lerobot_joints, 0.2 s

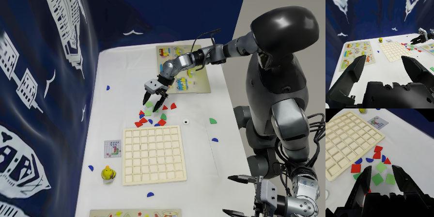R joints -47 -33 21 16 17 37 38, 372 -100 37, 51 54 -67, 73 -68 0, 47. L joints 11 18 79 -40 -24 49 -82, 154 290 183, 91 -32 -24, -33 -94 2, 82. Camera 334 471 854, -1 -56 -83, -100 3 0
{"right_j1.pos": -46.6, "right_j2.pos": -33.1, "right_j3.pos": 20.9, "right_j4.pos": 16.3, "right_j5.pos": 17.2, "right_j6.pos": 36.7, "right_j7.pos": 38.4, "right_grip.pos": 57, "left_j1.pos": 11.0, "left_j2.pos": 18.4, "left_j3.pos": 79.4, "left_j4.pos": -39.8, "left_j5.pos": -23.8, "left_j6.pos": 48.8, "left_j7.pos": -82.4, "left_grip.pos": 100}

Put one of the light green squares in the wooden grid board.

{"right_j1.pos": -47.5, "right_j2.pos": -30.8, "right_j3.pos": 21.7, "right_j4.pos": 22.4, "right_j5.pos": 16.0, "right_j6.pos": 31.9, "right_j7.pos": 38.7, "right_grip.pos": 56, "left_j1.pos": 11.0, "left_j2.pos": 18.4, "left_j3.pos": 79.4, "left_j4.pos": -39.8, "left_j5.pos": -23.8, "left_j6.pos": 48.8, "left_j7.pos": -82.4, "left_grip.pos": 100}
